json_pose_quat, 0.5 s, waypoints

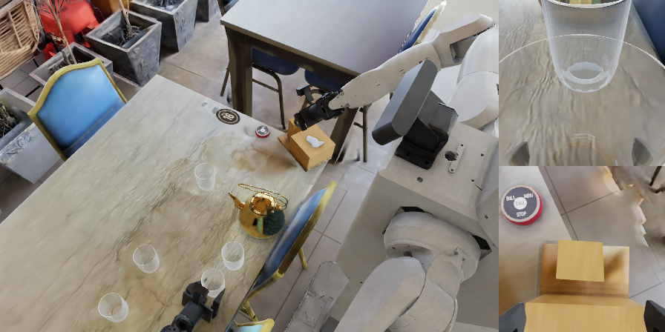R 456 -396 156, 50 -23 -84, -41 -91 1, 74. L 419 257 33, 1 -94 -35, -100 0 -1, 64. Camera 131 499 1236, 30 -47 -83, -85 -53 -1
{"right": {"position": [0.456, -0.396, 0.156], "rotation": [0.063, 0.937, -0.202, 0.279], "gripper": 0.074}, "left": {"position": [0.419, 0.257, 0.033], "rotation": [0.400, 0.581, -0.581, 0.405], "gripper": 0.064}}

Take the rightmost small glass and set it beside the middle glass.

{"right": {"gripper": 0.075}, "left": {"position": [0.416, 0.257, 0.031], "rotation": [0.401, 0.581, -0.582, 0.403], "gripper": 0.045}}
